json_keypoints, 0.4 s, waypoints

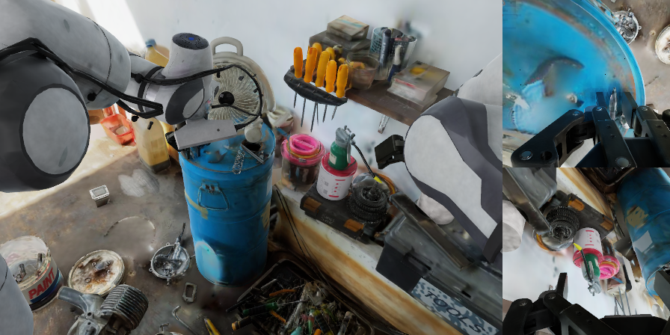R 351 -300 739, 49 3 -87, -2 100 2, 88. L 607 122 556, 21 8 -97, -36 93 0, 23. Camera -110 5 1150, 74 -4 -67, -3 -100 2
{"right": {"points": [291.5, -304.0, 843.1, 352.0, -354.7, 737.7, 349.5, -246.3, 739.9]}, "left": {"points": [582.6, 111.9, 673.1, 599.7, 141.9, 556.2, 615.2, 101.9, 556.0]}}

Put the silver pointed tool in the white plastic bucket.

{"left": {"points": [578.8, 115.1, 665.1, 600.7, 134.4, 548.3, 608.2, 115.9, 548.3]}}
